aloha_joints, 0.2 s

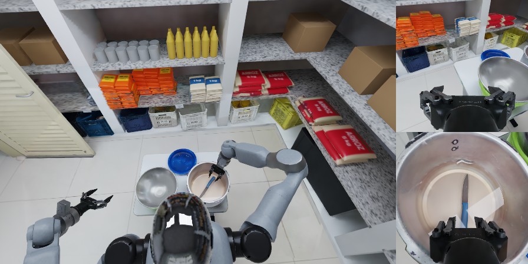R joints -146 -50 81 91 18 22 -53, 423 -145 72, -18 33 -93, 56 81 17, 43. L joints 143 -52 -113 -122 -52 35 51, 300 454 273, 74 -32 -60, -39 -92 1, 102. Camera -75 -36 1205, 63 -2 -78, -6 -100 -2
[2.498, -0.903, -1.965, -2.132, -0.913, 0.605, 0.895, 1.00, -2.541, -0.868, 1.422, 1.587, 0.320, 0.384, -0.925, 0.42]

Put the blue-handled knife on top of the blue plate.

[2.498, -0.903, -1.965, -2.132, -0.913, 0.605, 0.895, 1.00, -2.543, -0.871, 1.423, 1.591, 0.322, 0.382, -0.924, 0.43]
